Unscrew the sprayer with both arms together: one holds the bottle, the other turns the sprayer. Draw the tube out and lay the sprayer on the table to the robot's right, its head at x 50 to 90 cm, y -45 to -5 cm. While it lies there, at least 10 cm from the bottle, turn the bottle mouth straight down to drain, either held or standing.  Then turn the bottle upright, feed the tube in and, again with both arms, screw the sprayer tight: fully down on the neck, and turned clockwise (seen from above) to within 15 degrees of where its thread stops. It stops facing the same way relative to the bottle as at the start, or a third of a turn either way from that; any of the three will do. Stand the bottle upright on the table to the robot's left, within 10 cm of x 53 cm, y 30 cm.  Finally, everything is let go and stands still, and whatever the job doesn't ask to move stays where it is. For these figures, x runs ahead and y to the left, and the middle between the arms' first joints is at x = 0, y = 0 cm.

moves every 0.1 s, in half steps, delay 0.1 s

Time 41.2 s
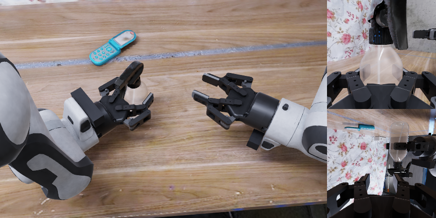C557 R526649362412500548452499412044e582540280 L495664371578500563563499422044e450554283

R504498500 L433502483
R504498500 L437504483
R504498500 L435504485
L435506485
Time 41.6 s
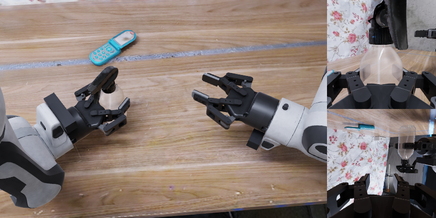C557 R526649362412500548452500412044e582540280 L481664367578500563563499422044e445554282

L437504487
L435504485
L437504485
L437504485
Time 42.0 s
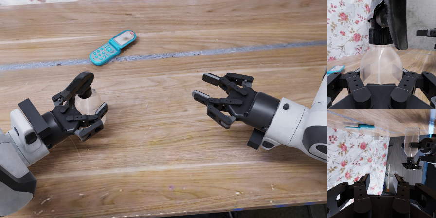C557 R526648362412500547453500412044e582540280 L468665364578500563563499422044e440555281

L439510485
L447514488
L457516491
L464512493
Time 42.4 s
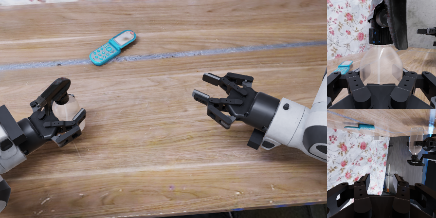C557 R526648362412500547453500412044e582540280 L457667362578500563563499422044e435558281

L480506497
L492512497
L500518498
L500524500
